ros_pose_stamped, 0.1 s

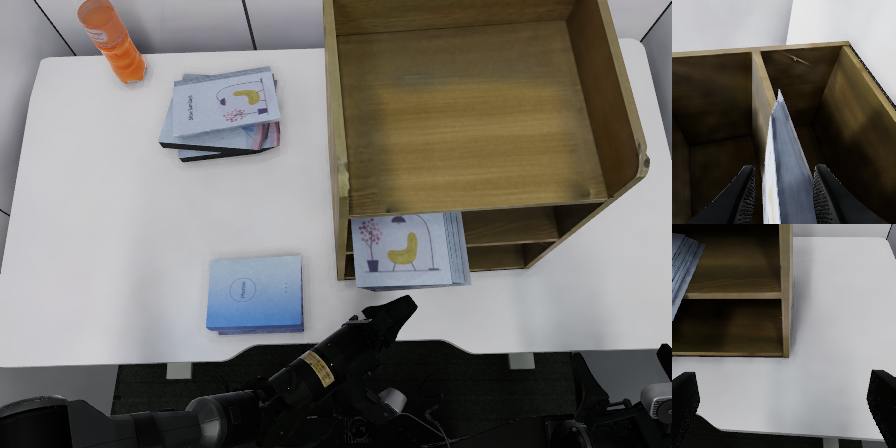R 101 -300 259, 86 7 -50, 6 -100 -2, 99. L 178 -47 201, 56 -77 -30, -13 28 -95, 32. Camera 46 31 957, 32 1 -95, -3 -100 -2
right_pose: {position: {x: 0.1015, y: -0.3001, z: 0.2587}, orientation: {x: -0.866, y: -0.022, z: -0.498, w: 0.027}}
right_gripper: {position: 0.0992}
left_pose: {position: {x: 0.1779, y: -0.0469, z: 0.2008}, orientation: {x: -0.225, y: 0.774, z: -0.557, w: 0.199}}
left_gripper: {position: 0.0323}

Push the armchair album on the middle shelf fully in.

left_pose: {position: {x: 0.1870, y: -0.0787, z: 0.1969}, orientation: {x: -0.298, y: 0.728, z: -0.582, w: 0.207}}
left_gripper: {position: 0.0256}
